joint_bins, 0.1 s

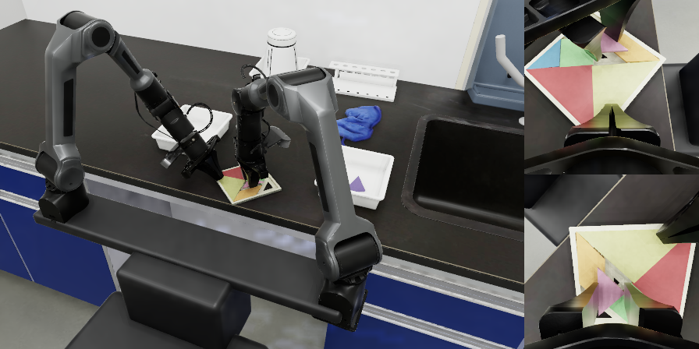R joints 49 124 -84 0 55 90, 274 -3 29, -1 0 -100, 68 74 -1, 27. L joints -19 110 -43 -72 33 -44, 263 84 23, 3 -59 -81, -100 0 -4, 0. Camera -515 -365 730, 72 30 -62, 39 -92 0

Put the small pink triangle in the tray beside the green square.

128 128 129 128 127 128 70 128 128 128 128 128 128 0
